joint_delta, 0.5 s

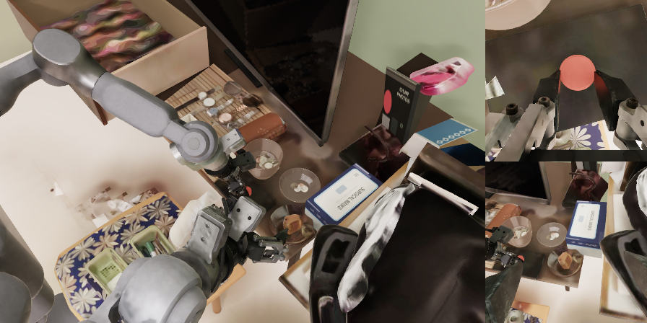R joints -11 -40 -8 131 119 -31 0, 425 -344 375, 79 20 -58, 25 -97 1, 88. L joints 149 88 -100 -72 -144 26 -51, 592 -116 34, 38 -13 -91, -32 -95 0, 29. Camera 142 -593 1037, 41 44 -80, 73 -68 0

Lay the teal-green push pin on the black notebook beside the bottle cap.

L505502502504502497504511
